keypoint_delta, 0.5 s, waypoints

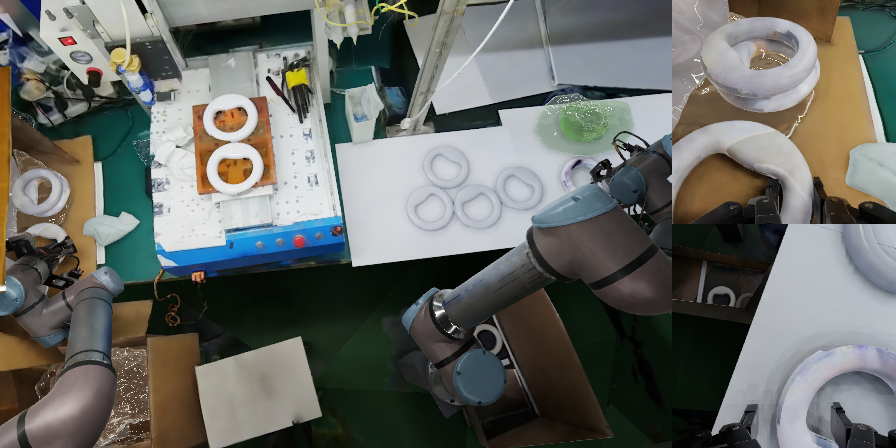R 746 1191 434, -3 100 1, -44 -2 90, 61. L -758 1193 291, -16 80 58, 96 0 26, 29. Camera 1220, 0 96 28, 100 0 0

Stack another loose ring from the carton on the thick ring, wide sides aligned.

R500468500498501504502501496 L511483493469489505525489520
